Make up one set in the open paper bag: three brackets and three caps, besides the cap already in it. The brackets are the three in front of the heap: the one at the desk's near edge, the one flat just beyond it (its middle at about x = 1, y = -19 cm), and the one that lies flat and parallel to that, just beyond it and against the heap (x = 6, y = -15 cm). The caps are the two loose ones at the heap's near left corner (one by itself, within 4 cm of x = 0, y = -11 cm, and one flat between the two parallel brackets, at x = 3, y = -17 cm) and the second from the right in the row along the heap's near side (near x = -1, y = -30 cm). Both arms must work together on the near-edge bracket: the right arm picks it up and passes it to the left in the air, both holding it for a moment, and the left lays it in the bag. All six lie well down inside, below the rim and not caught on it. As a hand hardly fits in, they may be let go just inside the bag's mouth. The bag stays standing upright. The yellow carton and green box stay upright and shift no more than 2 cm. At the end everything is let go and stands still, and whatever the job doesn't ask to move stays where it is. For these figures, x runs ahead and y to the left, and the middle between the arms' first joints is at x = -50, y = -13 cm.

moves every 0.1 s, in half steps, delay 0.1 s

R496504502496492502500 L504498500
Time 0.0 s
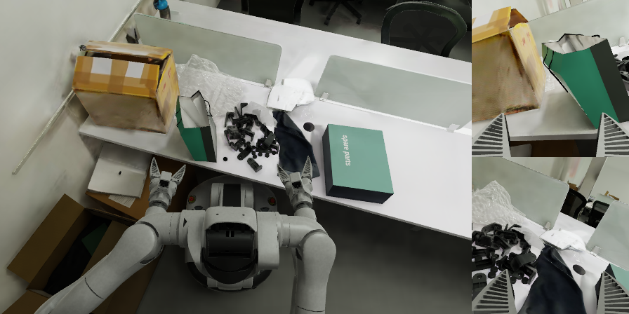C562 R568777391501535594594468511119e543743230 L436781391500538592595528489119e384715252

R493508508494484506500 L506498501498504499500
R486508515493476508500 L511496502499506497500
R482512519490468508500 L514498499498506496500e516506477
R481514521489464507460 L518498501498508496500e521510473
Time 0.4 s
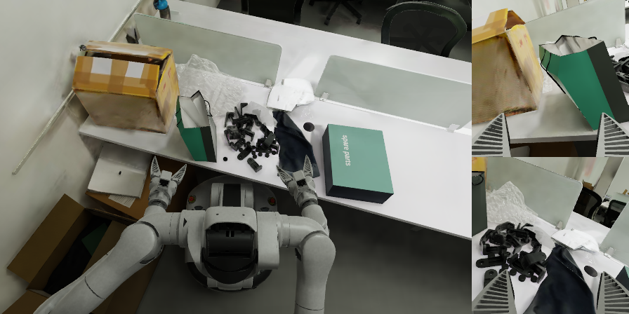C562 R566779392487540591593472525119e549751235 L438780391503539592595527486119e384714252

R482512522490464506460 L513490505499508497500
R482514522489462503460 L518488506499508497500
R482516522488462500468 L524492502497510494500
R481514521490462497478 L527494502497512494500e516506481
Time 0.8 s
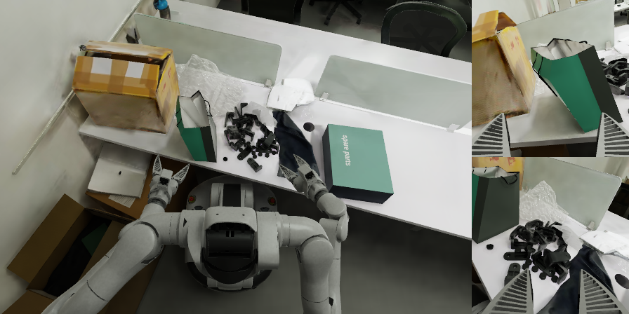C562 R562784396460548578581479554046e570766252 L442778392511540591595524478119e387715248

R482514519490462494500 L525494501496512495500e519512479
R484516519489462491500e617494577 L520488505498510496500
R484516519489464491500e618478576 L526490503499512495500
R485518514491464488500 L526492503499512495460
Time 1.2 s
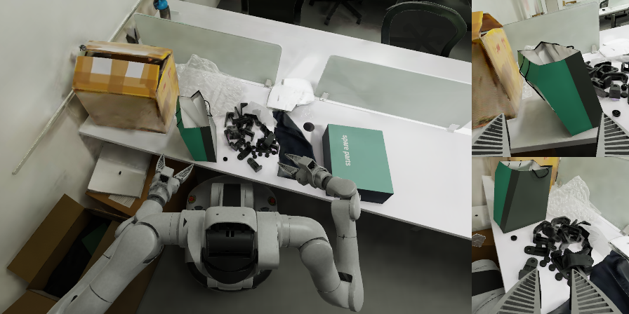C562 R559788399444556561564482575042e591767268 L447777392520542589593520470119e388716246

R481518512492462486500 L526492503497512494460e508516493
R482516515492462486500e593450579 L527490504496512495466e510522494
R484514516495462485500e590436580 L522488506498510496490
R489520515495462481500 L525488505499512495495
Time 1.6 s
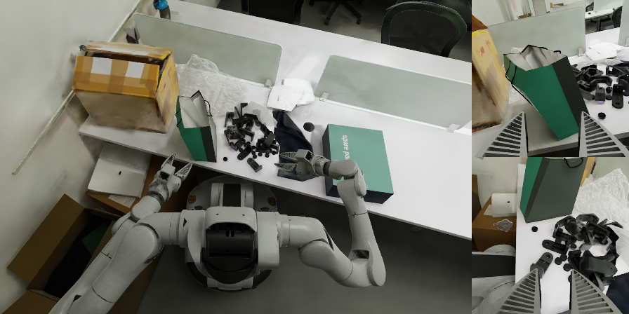C562 R554792400435564541540483590042e608759284 L452775393528543586591517462065e389718246

R487516514495464481500 L529490503499512495500
R490510517497466482500e557426589 L526494503498512496500
R489508519498464480500e554416590 L526494503496512495500
R498510520500464477500 L526492503497512494500e495516513
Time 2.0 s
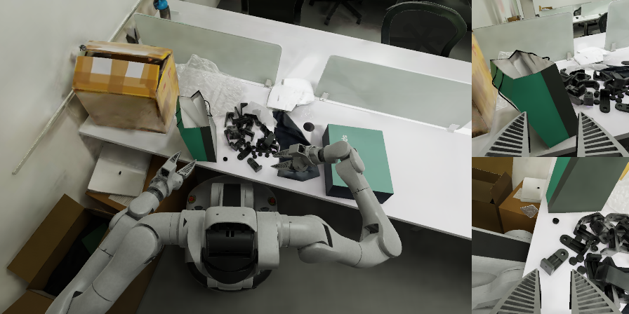C562 R549799400436574520513486598042e618749301 L457774394537543582588512454065e387719249

R498500527501466478500 L526492503499514495500e494516515
R495496532503468479500 L523490504498512496500
R492490537506468478500e486488591 L525492505496512495500
R484492535507466481500e493466591 L527492504496512495500
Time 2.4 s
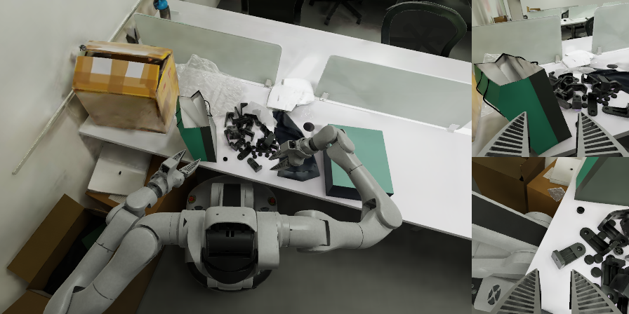C562 R547804400445584502487489599042e620741318 L462772394546543578584508446065e386721252

R488490537508466479500 L526492503498512496500
R494486543509468477500 L527490502499514495500
R491484543508468479500 L526492503499514495500e479490532
R495476541510482487500 L516492505499508497500e483488525
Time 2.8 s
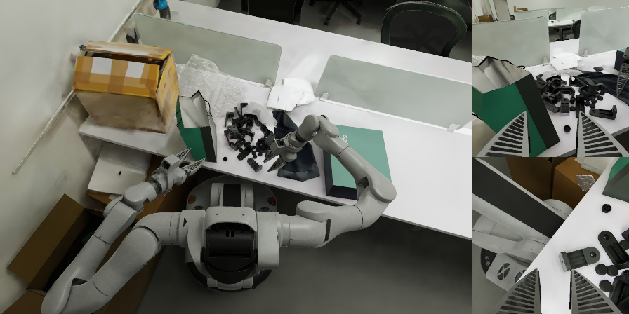C562 R544810400459590488462496593042e618734334 L467771395553543573579504439065e383722257

R495472544512484488500 L518494501499506497500
R493500517504480486500 L518494501498508496500
R489498519505478487500 L517494503498508496500
R493490524506488494500 L509496501
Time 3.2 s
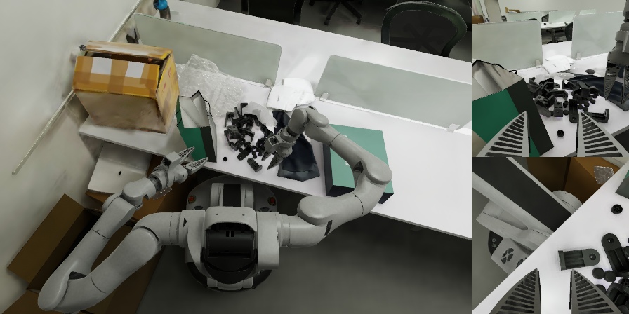C562 R543808405469594487451496587042e616727343 L470769395558542570576502436065e381721261

R495494513503490495500 L507498500498504499500
R497504505501488491500e488474528 L510498499498504499500
R495502509501486491500e485472533 L512496500499506497500
R493496517504486493500 L512496500499506497500e490488517
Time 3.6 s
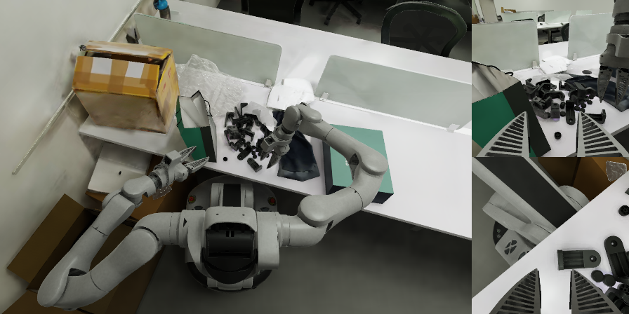C562 R542810405475596484444499583042e613723349 L472769395560543568575501433065e379720263

R490498513502488492500 L511496502499504497500e489486519
R495502504501492494500 L510498499
R498496508502496497500 L504500500
R501498505e499486506
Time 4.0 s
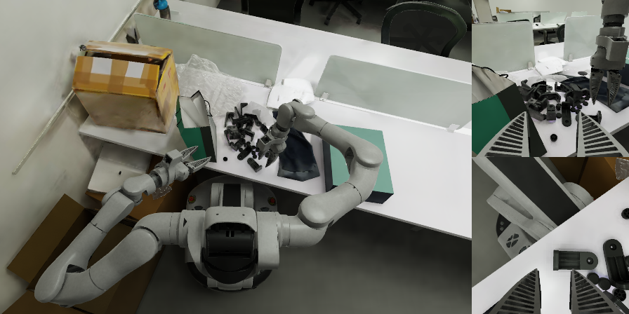C562 R541809407479596484440500580042e611720353 L473769396562542567573501432065e378719265

Re501488503
R498496503
R496498502
hold
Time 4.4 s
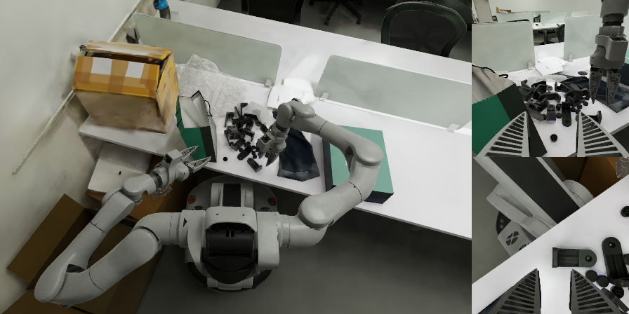C562 R541809407480597485440500580042e611719353 L473769396562542567573501432065e378719266

hold
hold
hold
hold
hold
